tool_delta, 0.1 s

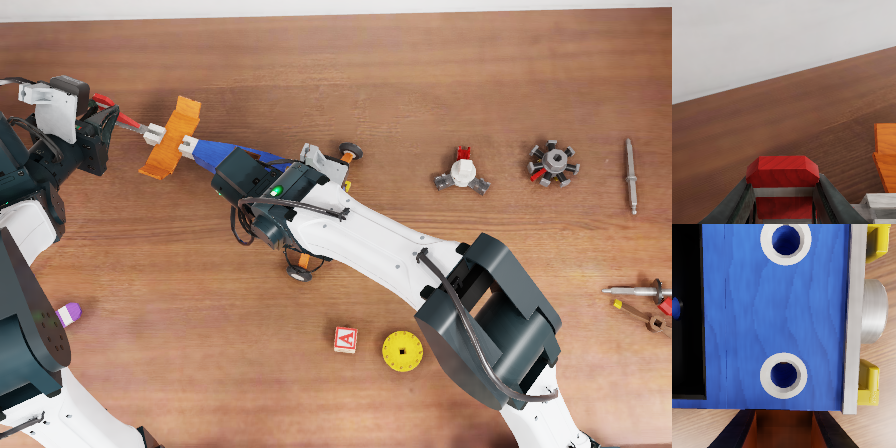R -39 837 314, 11 94 32, 94 1 -35, 25. L -336 770 468, 33 35 88, 93 1 -36, 29. Camera 904, -1 93 36, 100 1 0

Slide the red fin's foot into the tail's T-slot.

R500500500500500500475 L500502500500500500471
